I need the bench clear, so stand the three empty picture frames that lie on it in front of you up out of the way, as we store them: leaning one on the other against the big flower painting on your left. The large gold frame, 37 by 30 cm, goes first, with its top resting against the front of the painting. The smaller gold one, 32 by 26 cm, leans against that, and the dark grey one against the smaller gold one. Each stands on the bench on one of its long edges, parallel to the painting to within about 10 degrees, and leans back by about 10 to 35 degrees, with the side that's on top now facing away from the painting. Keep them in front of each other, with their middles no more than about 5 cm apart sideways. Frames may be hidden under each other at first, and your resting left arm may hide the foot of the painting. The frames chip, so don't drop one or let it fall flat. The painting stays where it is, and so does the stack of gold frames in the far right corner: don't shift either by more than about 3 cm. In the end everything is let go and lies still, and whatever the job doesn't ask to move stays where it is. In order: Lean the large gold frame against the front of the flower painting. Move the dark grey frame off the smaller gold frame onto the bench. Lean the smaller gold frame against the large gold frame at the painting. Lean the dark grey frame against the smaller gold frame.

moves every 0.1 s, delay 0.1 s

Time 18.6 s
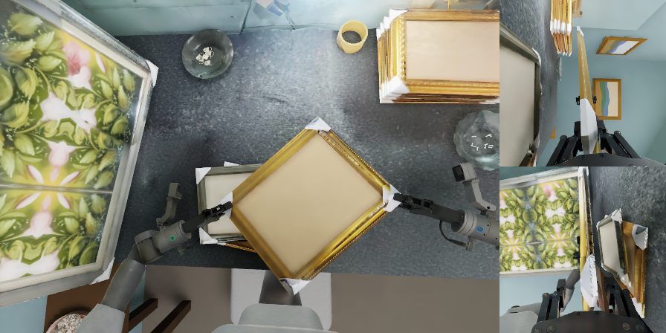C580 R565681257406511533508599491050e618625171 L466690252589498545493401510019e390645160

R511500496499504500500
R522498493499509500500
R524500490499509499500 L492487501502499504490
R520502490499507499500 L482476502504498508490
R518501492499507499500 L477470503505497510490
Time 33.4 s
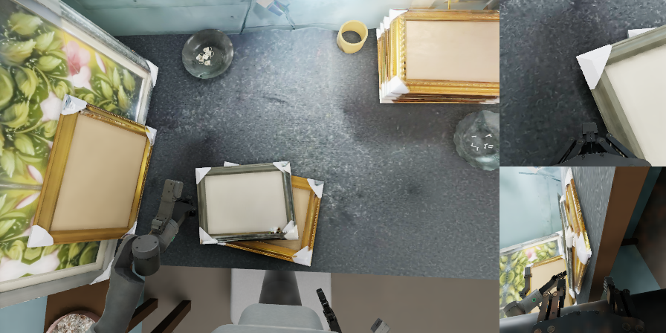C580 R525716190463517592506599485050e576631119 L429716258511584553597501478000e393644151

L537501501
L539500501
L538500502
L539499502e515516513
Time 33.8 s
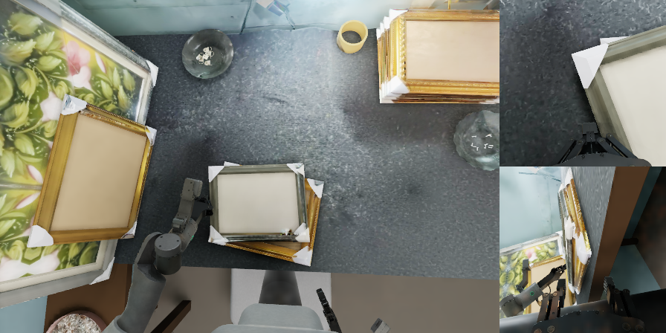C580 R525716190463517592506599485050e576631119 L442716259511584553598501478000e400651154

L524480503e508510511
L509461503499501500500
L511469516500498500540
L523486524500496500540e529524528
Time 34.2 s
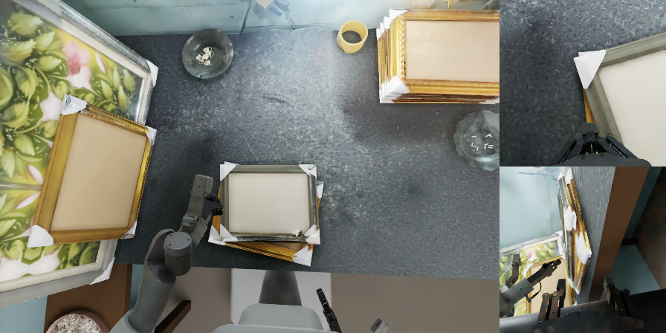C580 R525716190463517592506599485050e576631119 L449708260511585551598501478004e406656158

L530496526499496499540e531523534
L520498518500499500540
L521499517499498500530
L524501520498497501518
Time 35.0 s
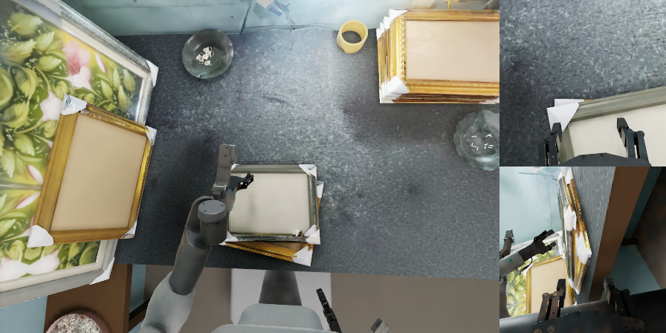C580 R525716190463517592506599485050e576631119 L467706277506586551599500488071e426668178

L530500523499497500500e520501533
L522500517e506498529
L515500515500499501500
L514501514
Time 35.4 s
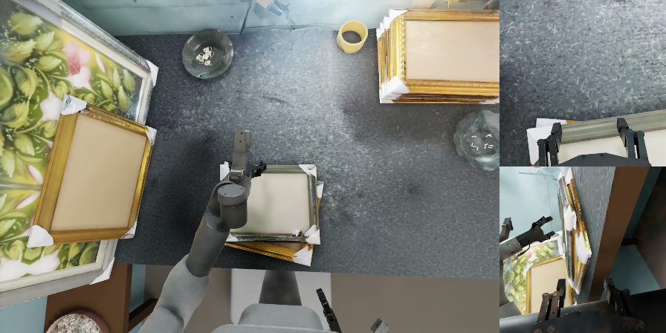C580 R525716190463517592506599485050e576631119 L476706285504586550600500493071e433668188

L516500512499499501500e505497522
L512500510e499496521
L508499509
L505500504500500501500
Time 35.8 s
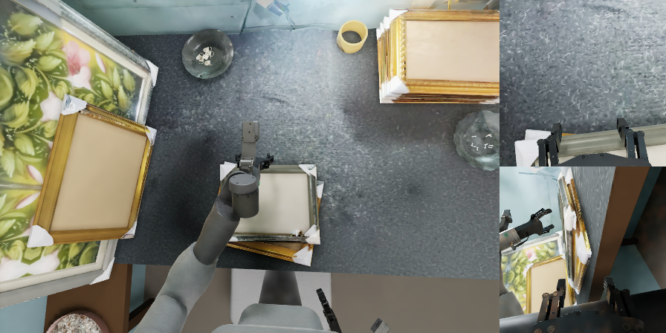C580 R525716190463517592506599485050e576631119 L481706290503587549600500494071e435667196

L506500502
L506501503e494496512
L506500505500499500500e492495515
L504500506
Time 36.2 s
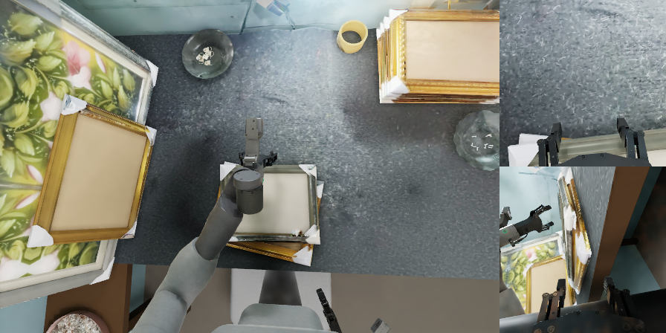C580 R525716190463517592506599485050e576631119 L483706291503587549600499496071e435666199

L506501504
L505501502
L503500500e496497507
L502500499e496498506
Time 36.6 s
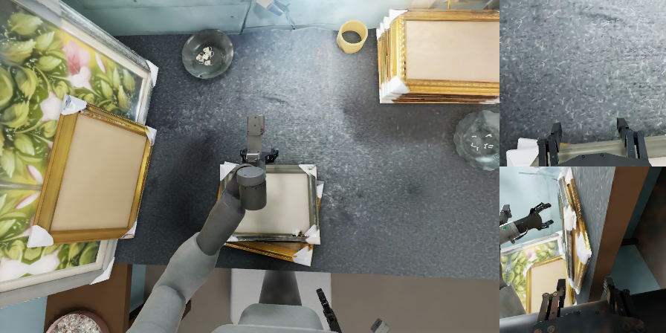C580 R525716190463517592506599485050e576631119 L484706293502587549600499497071e435665202

hold
hold
hold
L499511498500500501500
L498521497500499501500
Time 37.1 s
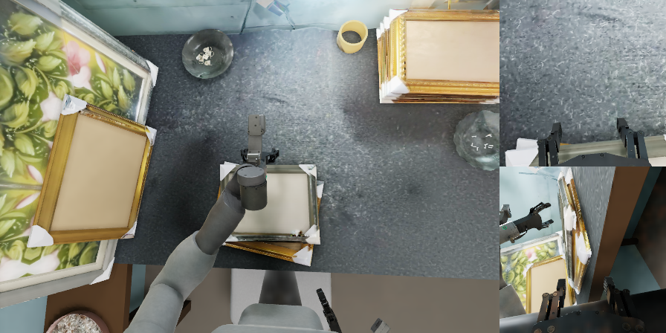C580 R525716190463517592506599485050e576631119 L484706293502587550600500496071e433665202

L497528493
L497527491499499501500
L502517478
L508508467499501501500
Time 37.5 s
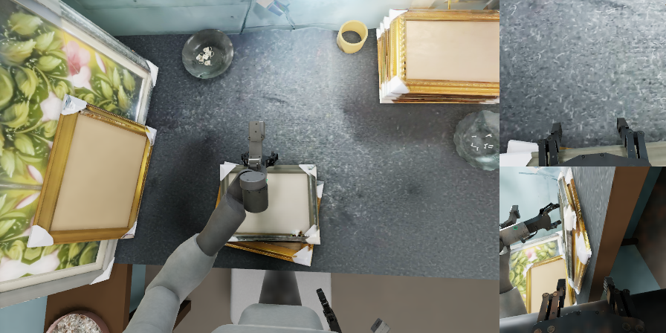C580 R525716190463517592506599485050e576631119 L483715291500587550600501498071e431666200

L509502473
L509501473500502500500
L510501468
L510503472499502500500e507505474
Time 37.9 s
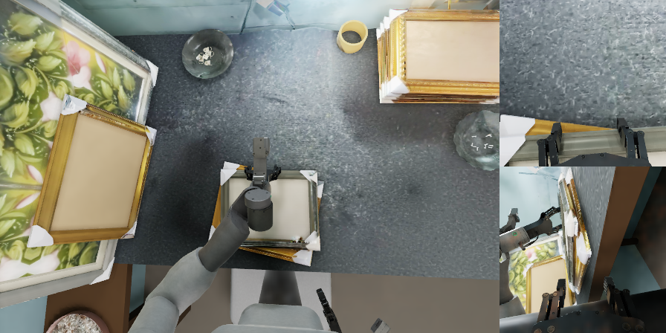C580 R525716190463517592506599485050e576631119 L486715280500587550600502497071e431667193

L509502472499503500500e509505471
L511501467
L510502472
L511502472499502499500
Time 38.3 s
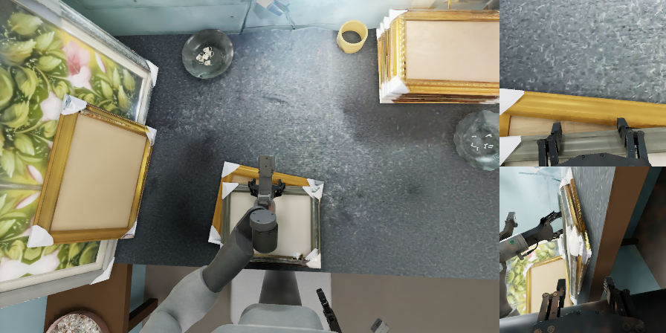C580 R525716190463517592506599485050e576631119 L489716269501587550600502495071e433669183

L510500468e505500470
L509501472e508500470
L503496497498502499500
L493488522
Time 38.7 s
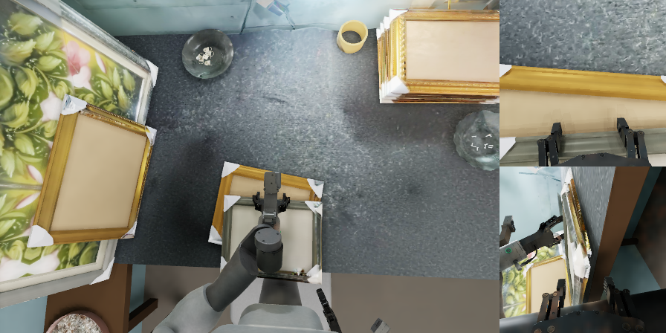C580 R525716190463517592506599485050e576631119 L492716260502587549600502493071e434669175

L491487525
L488492524502501499500
L484496527501503499500e492499515
L481496528501503501500e491499516
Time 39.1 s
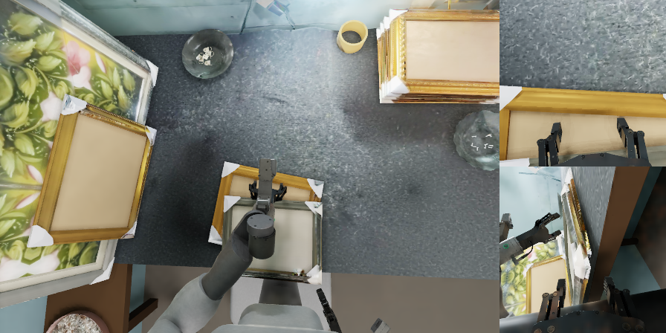C580 R525716190463517592506599485050e576631119 L489712269505587549600500490071e434669180

L482497527501503501500
L480498527501504500500
L479499527502504500500
L486499517
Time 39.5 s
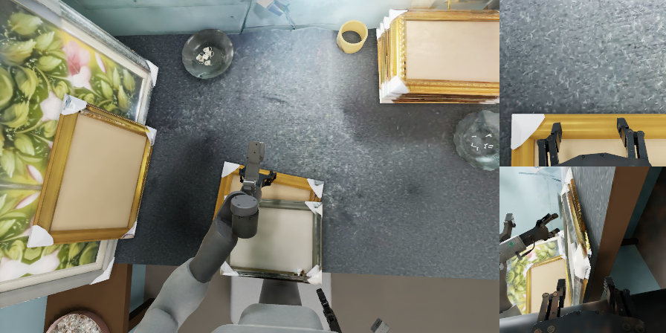C580 R525716190463517592506599485050e576631119 L482711280508586550599500485071e429668187

L489500513501502501500
L491500513e480492518
L489499514500502501500e477490520
L490498512
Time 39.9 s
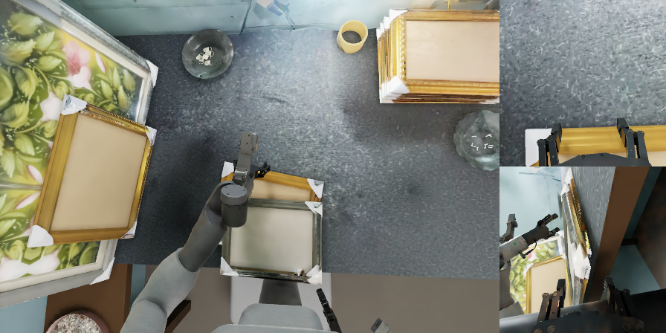C580 R525716190463517592506599485050e576631119 L477711286509586551598501482071e422665193

L494500509501502500500
L497501504
L495501504e487493510
L496500505e486491512
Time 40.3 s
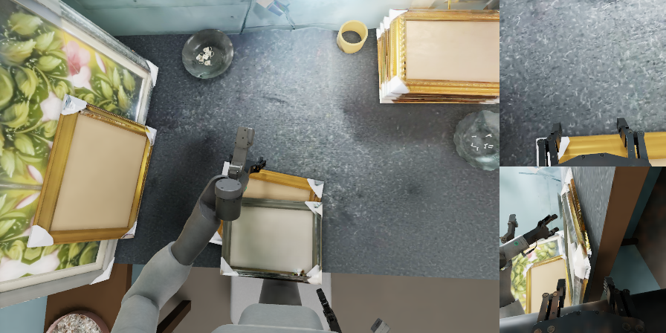C580 R525716190463517592506599485050e576631119 L476710289510585551598500480071e418663197

L493499507500501502500
L495500506500502501500
L497501504
L497501502e492495506
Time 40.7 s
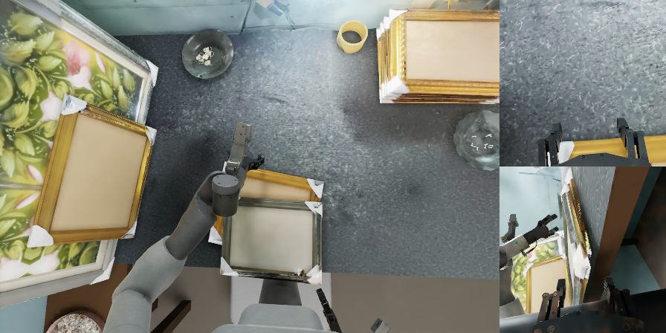C580 R525716190463517592506599485050e576631119 L474710291510585551598501479071e414661200

Le494496505
hold
hold
hold
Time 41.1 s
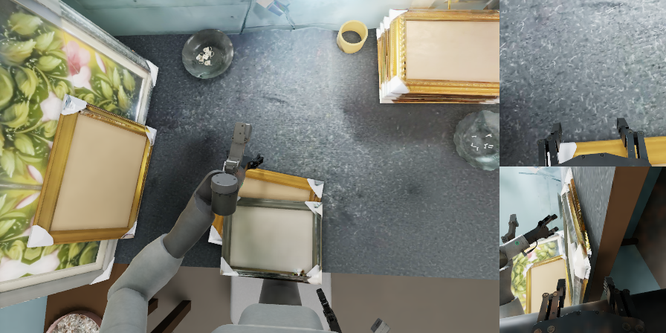C580 R525716190463517592506599485050e576631119 L474710291510585551598501478071e413660201

R496500511
R493500521501500500500
R491499528
R491500527
R495499517501500501460
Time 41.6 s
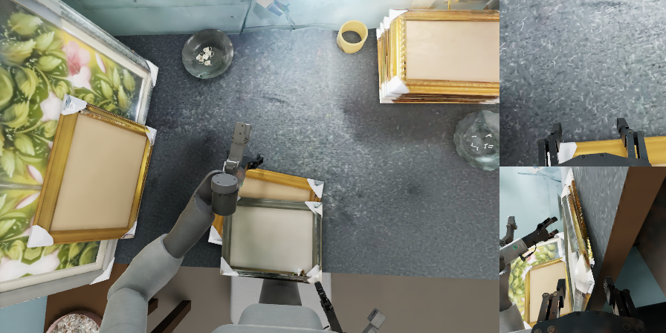C580 R523717198464516592506599485050e575633120 L473710291510585551598501478071e413660201

R498498506501500501460
R499500500500500500463
R499500499500500500477
R500500499500499500477
